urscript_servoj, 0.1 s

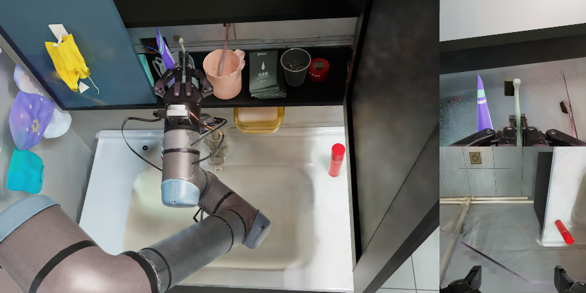R joints 44 -127 110 -94 -70 -41, 371 -367 427, 50 0 -87, 2 100 1, 88. L joints 52 -77 122 -243 -52 -161, 609 211 463, 97 3 23, 6 -99 -12, 7. Camera -1 -8 1181, 47 15 -87, 7 -99 -13
servoj([0.7616, -2.2238, 1.9173, -1.6338, -1.2148, -0.7089]) # right
rq_move(0) # right
servoj([0.9097, -1.3477, 2.1314, -4.2356, -0.9077, -2.8092]) # left
rq_move(234) # left

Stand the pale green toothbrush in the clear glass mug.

servoj([0.9065, -1.3664, 2.1405, -4.1824, -0.8998, -2.8285]) # left
rq_move(254) # left
